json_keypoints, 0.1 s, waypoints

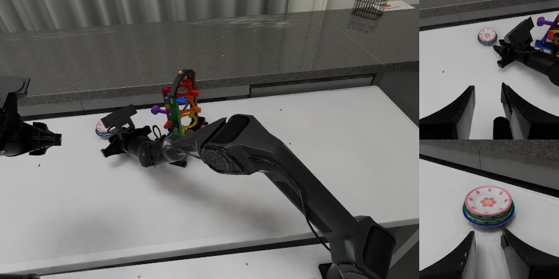R 453 202 21, 71 56 -42, 61 -79 -2, 27. L 240 263 226, 70 -5 -71, -13 -99 -6, 31. Camera -172 -31 582, 72 -4 -70, -9 -99 -4
{"right": {"points": [367.5, 134.4, 71.4, 438.1, 220.7, 21.3, 467.0, 183.6, 20.1]}, "left": {"points": [156.1, 268.6, 311.5, 236.9, 237.1, 224.7, 243.6, 288.0, 227.7]}}

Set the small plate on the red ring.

{"right": {"points": [372.1, 134.5, 97.0, 445.9, 222.4, 54.9, 474.9, 185.7, 55.0]}, "left": {"points": [156.3, 268.2, 311.3, 237.5, 236.3, 224.8, 244.3, 288.4, 228.0]}}
